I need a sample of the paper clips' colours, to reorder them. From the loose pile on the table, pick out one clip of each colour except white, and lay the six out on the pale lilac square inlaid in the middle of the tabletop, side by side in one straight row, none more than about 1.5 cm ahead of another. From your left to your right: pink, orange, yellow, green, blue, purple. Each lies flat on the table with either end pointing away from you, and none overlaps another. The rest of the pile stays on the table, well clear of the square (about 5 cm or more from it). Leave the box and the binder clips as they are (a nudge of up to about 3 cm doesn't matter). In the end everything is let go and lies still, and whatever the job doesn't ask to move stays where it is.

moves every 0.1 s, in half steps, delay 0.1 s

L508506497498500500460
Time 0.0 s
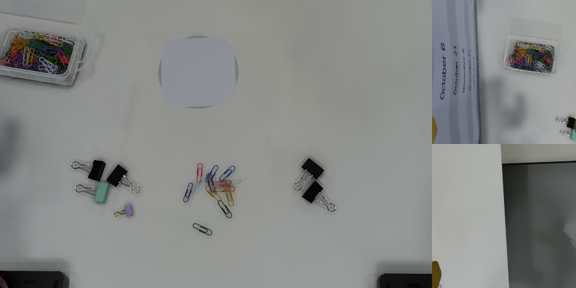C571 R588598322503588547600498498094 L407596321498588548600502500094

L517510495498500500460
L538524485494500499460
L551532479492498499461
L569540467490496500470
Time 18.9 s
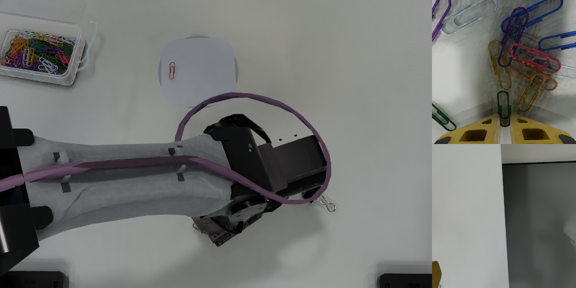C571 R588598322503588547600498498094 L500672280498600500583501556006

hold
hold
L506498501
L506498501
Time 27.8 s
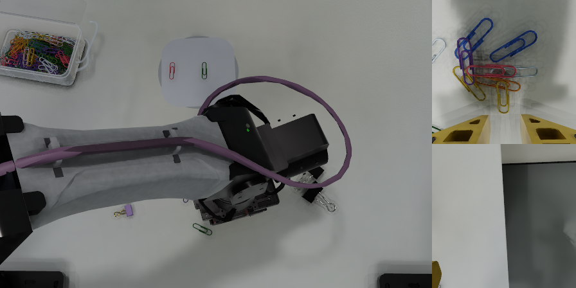C571 R588598322503588547600498498094 L501670284501600500597499526020

L496522501499500506500
L494522501499500506500
L494520501497500507500
L494516501499500506500
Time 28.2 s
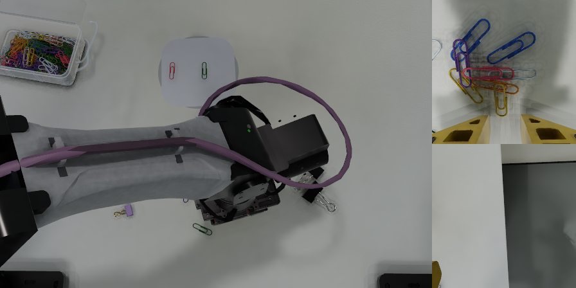C571 R588598322503588547600498498094 L501671284501600500596500526020

L496508501
hold
L500500502500500500486
L500498500500500500486
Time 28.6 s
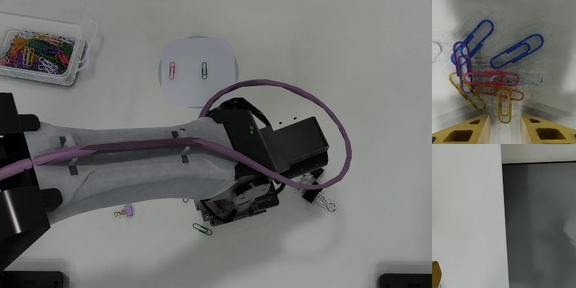C571 R588598322503588547600498498094 L501672283499600499596501526016

L498498500500500500494
hold
hold
hold
L496498499500500502506
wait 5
L500498498
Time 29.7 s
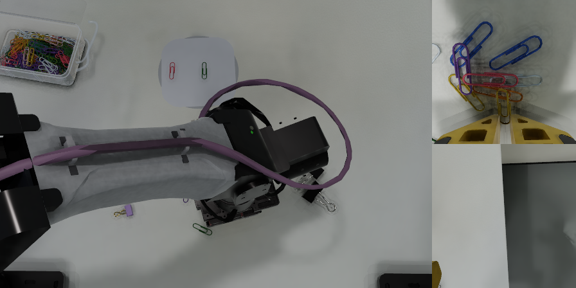C571 R588598322503588547600498498094 L501672284499600500596501526007

L501496496
L503494493
L505490491
L506484491
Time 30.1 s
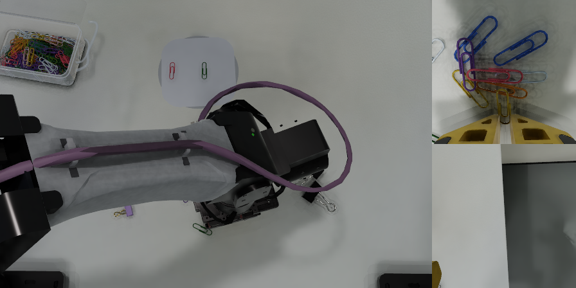C571 R588598322503588547600498498094 L500672282498600499597502526007

L506478491
L509470494
L511460496
L511456514501500492500
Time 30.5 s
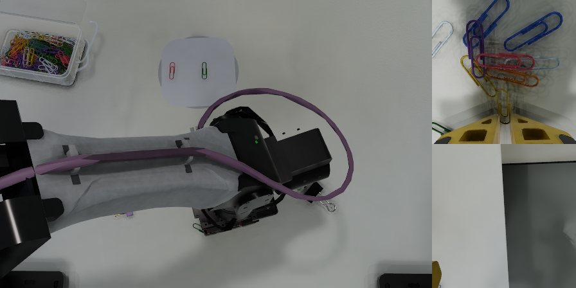C571 R588598322503588547600498498094 L500672280495600499597505526007

L507456529503502491500
L498456559503508491500
L489456585501514494500
L480456615501520494500
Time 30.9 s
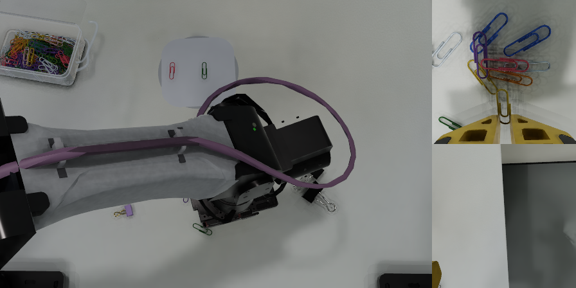C571 R588598322503588547600498498094 L499668284496600499597504526007

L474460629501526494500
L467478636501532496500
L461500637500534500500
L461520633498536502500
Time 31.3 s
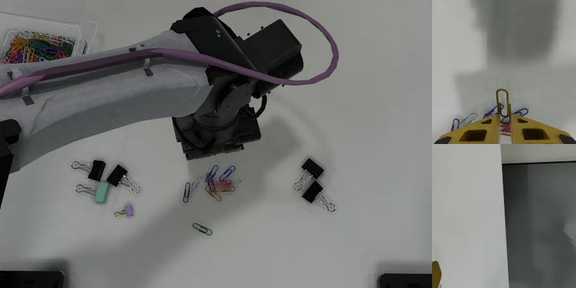C571 R588598322503588547600498498094 L494663306499600500598501521005

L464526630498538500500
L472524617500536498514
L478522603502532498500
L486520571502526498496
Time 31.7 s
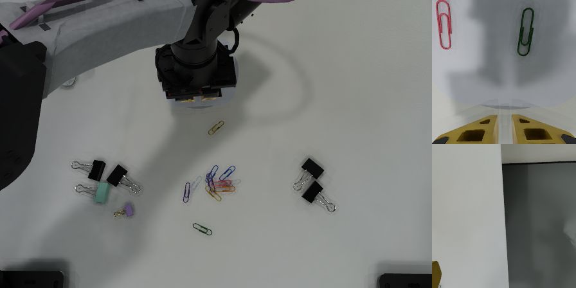C571 R588598322503588547600498498094 L487668328498600499600502508016

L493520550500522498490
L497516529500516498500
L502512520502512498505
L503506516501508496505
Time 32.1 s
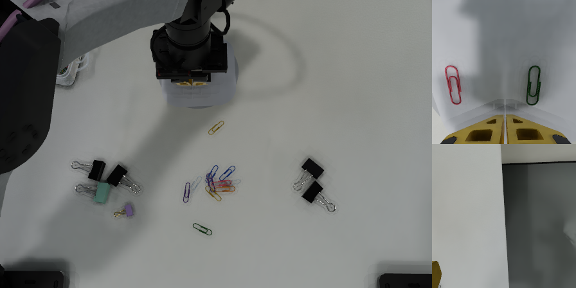C571 R588598322503588547600498498094 L486671332497600498600503501001

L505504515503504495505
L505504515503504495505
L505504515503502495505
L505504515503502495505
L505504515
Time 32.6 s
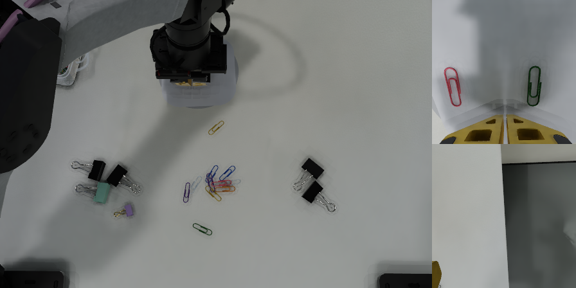C571 R588598322503588547600498498094 L486671332497600498600503499002

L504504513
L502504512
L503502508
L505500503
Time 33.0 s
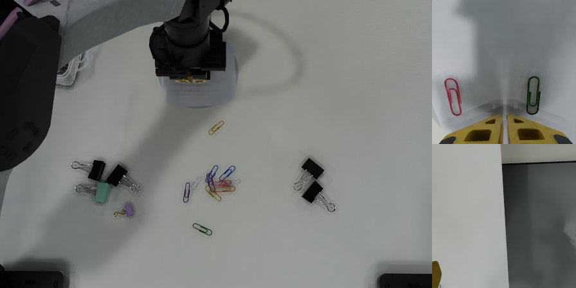C571 R588598322503588547600498498094 L486671333498600499600502499002

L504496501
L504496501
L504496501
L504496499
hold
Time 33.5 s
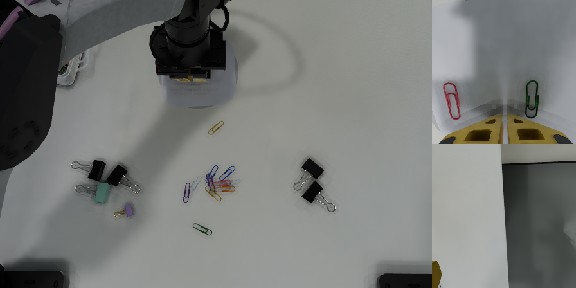C571 R588598322503588547600498498094 L486671334499600499600501499002

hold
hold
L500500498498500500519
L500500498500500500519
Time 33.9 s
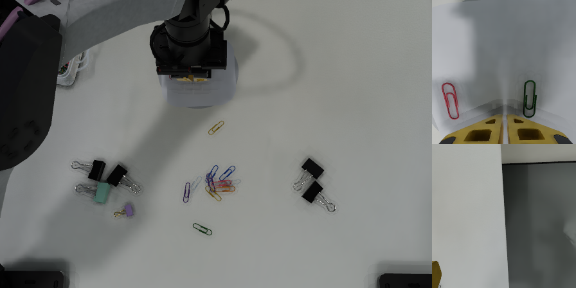C571 R588598322503588547600498498094 L486671334499600499600501499011

L500500498500500502510
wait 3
L498496498
L498490498
L498478498500502502500
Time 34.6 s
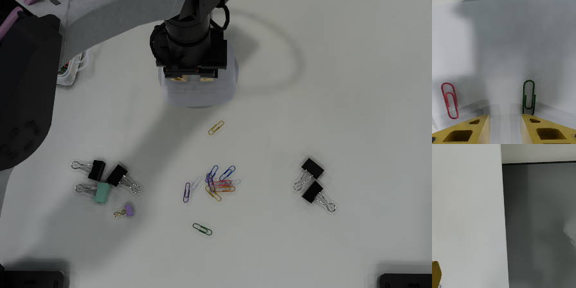C571 R588598322503588547600498498094 L486671334499600499600501499021

L500468498
L507460484500520500500
L511454470500534500500
L521456447502558500500
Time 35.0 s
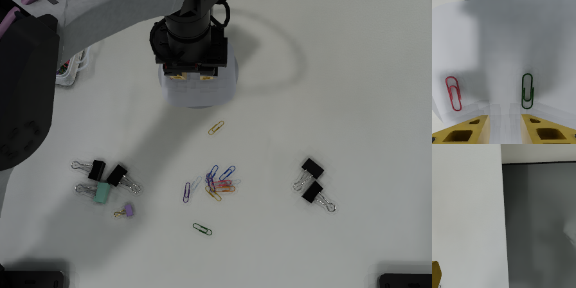C571 R588598322503588547600498498094 L486669333498600498600502496021

L529452434504574497500
L531466423504584497500
L529484422502588498500
L523500433502582498500
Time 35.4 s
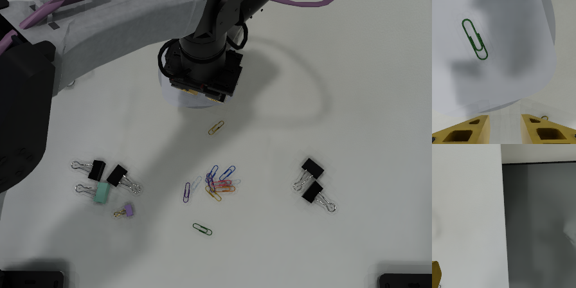C571 R588598322503588547600498498094 L491665323498600498592501462021

L523508445504576497500
L519502468505556493500
L516496485507538493500
L512488498508522490500
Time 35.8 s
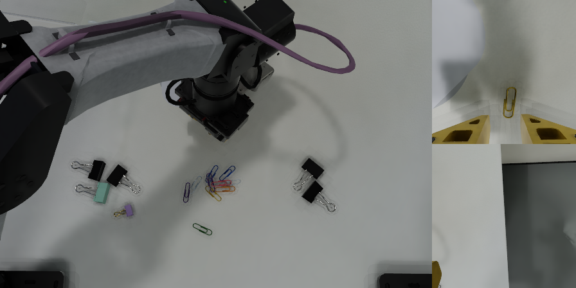C571 R588598322503588547600498498094 L493669313495600496574501433021

L509482505507512493500
L505480505507506493500
L505480505507504493500
L505480505507504493500
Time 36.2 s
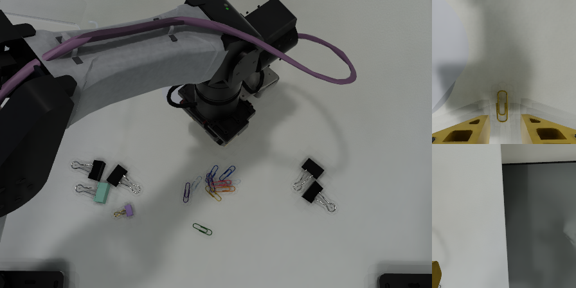C571 R588598322503588547600498498094 L494670312496600497570501428021

L505480503505504493500
L505482503505502495500
L502490502
hold
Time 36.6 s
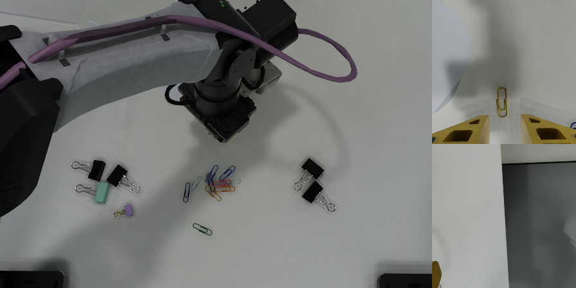C571 R588598322503588547600498498094 L495667313499600499569500428021

L496504499
L498502498
hold
hold
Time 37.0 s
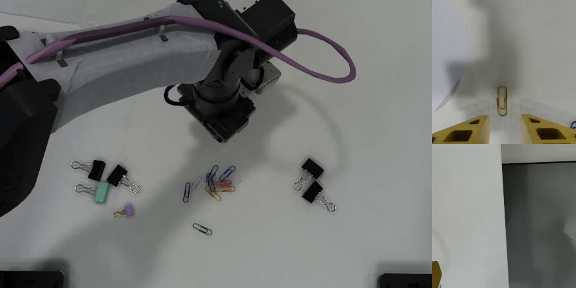C571 R588598322503588547600498498094 L494667313499600499569500428021

hold
L498504500
L494508501
L496514501
L498518500
L500518502500498500500
L500522502
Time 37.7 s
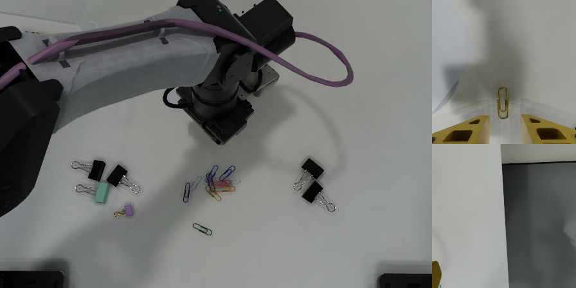C571 R588598322503588547600498498094 L494669313499600500569501428021

L500524500
L500524500
L498524500
L498524498
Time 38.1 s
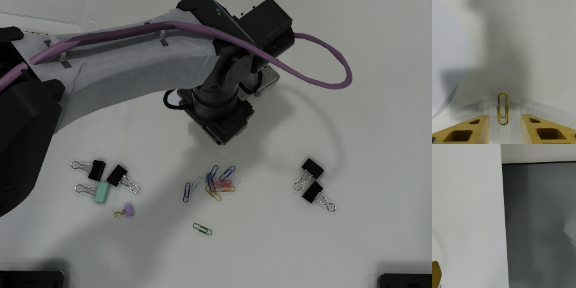C571 R588598322503588547600498498094 L495670313500600501569500428021

L495524497
L495524497
L495522497
L495522497
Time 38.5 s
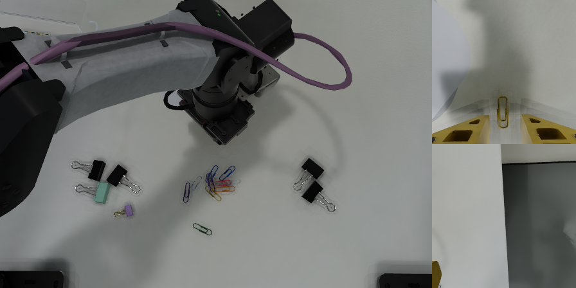C571 R588598322503588547600498498094 L495670313500600501569500428021

L495522497
L495520497
L495516497
L496508499
hold
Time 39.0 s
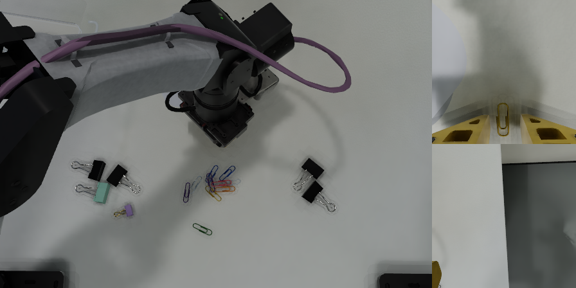C571 R588598322503588547600498498094 L494672313499600500569501428021

hold
L498500500500500500486
L500498500500500500486
L498498500500500500493
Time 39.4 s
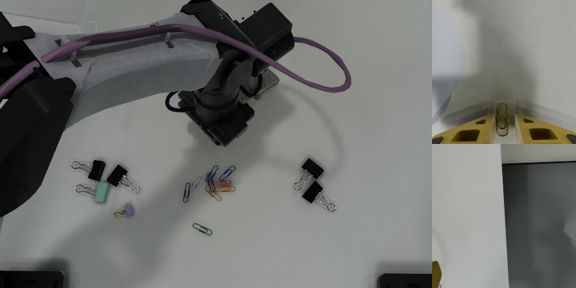C571 R588598322503588547600498498094 L494672313499600500569500428010

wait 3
L498498500500500502507
hold
L498494500
L498488500
L498476500
L498464500
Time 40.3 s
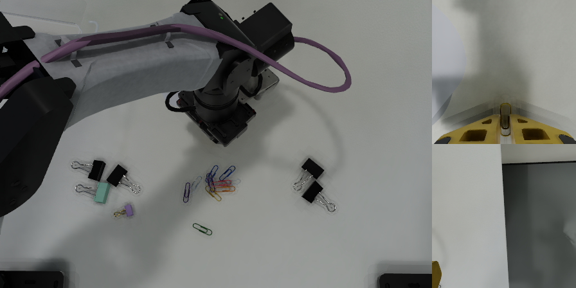C571 R588598322503588547600498498094 L494672313499600500569501428006

L496452511500490500500
L498444525502480498500
L491448550503456495500
L482456568503438495500
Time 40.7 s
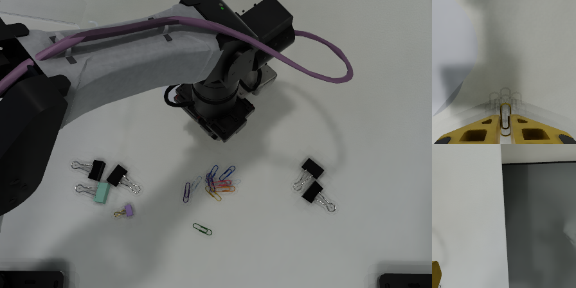C571 R588598322503588547600498498094 L493669314497600499572501431006

L472478582502420498500
L469500587500412500500
L469518579498414500500
L472522570496416501500
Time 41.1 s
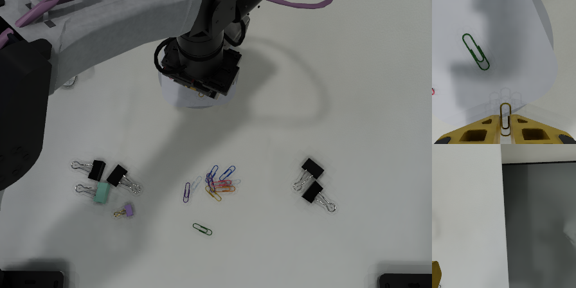C571 R588598322503588547600498498094 L489667328499600500593501462006

L483516552498436500500
L493510538500452498500
L499506518502472498500
L504504509502484498500
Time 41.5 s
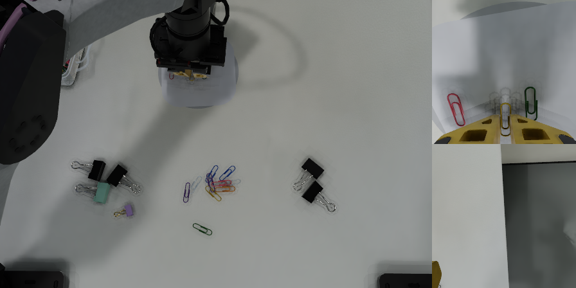C571 R588598322503588547600498498094 L485671336497600498600503494006

L506500509502490498500
L505500507502494498500
L505498507
L505498507
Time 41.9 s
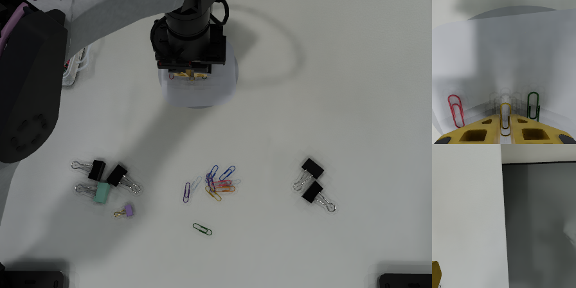C571 R588598322503588547600498498094 L486671336498600498600502497006

L505498507
L505498507
L505498507
L505496507
L505496505
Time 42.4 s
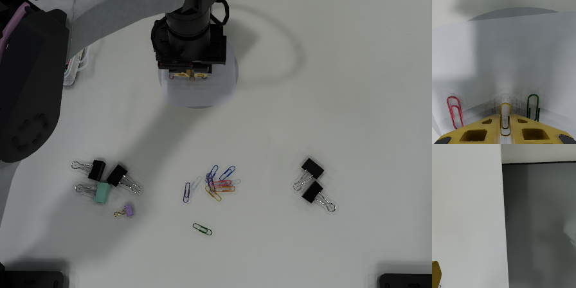C571 R588598322503588547600498498094 L486672336498600498600502498006

L503496504
hold
hold
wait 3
L500498500500500498514
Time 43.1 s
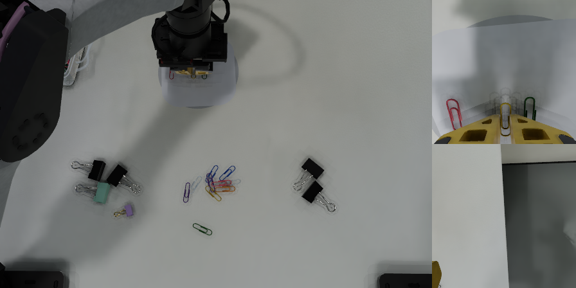C571 R588598322503588547600498498094 L486671337498600499600502498006

L500498500500500498512
L500500500500500500506
hold
hold
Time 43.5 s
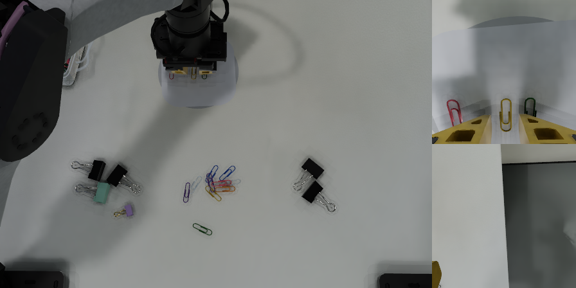C571 R588598322503588547600498498094 L486671337499600499600501499018

hold
L502494498
L502488498
L501478496
L503466491500504500500
L511460461498520500500
L523452435498534500500
L536450396500556500500
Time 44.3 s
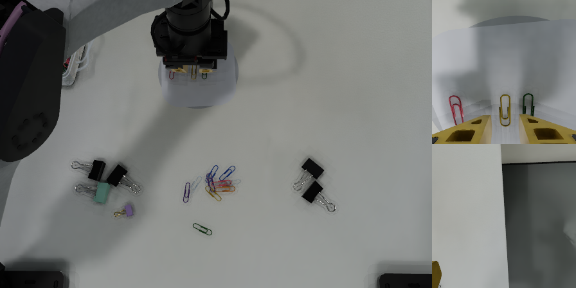C571 R588598322503588547600498498094 L487670336498600499600502496018

L547452366500574500500
L551470351500584500500
L552488357502588498500
L545504374501580496500
